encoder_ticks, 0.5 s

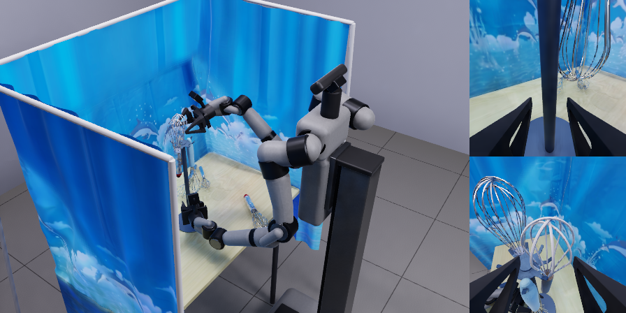R joints -1 -17 -22 -125 -36 52 -75, 508 133 432, 30 92 -25, 95 -31 -3, 71. L joints 23 12 7 -90 10 -24 -44, 473 166 108, 83 -56 -1, -56 -83 2, 46. Camera -577 1290 1378, 49 -67 -56, -81 -59 0
2038,1860,1798,629,1637,2638,1197,71,2310,2188,2129,1025,2157,1779,1548,46

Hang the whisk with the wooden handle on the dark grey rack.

2053,1930,1864,510,1646,2678,1112,72,2367,2226,2154,961,2196,1783,1529,50
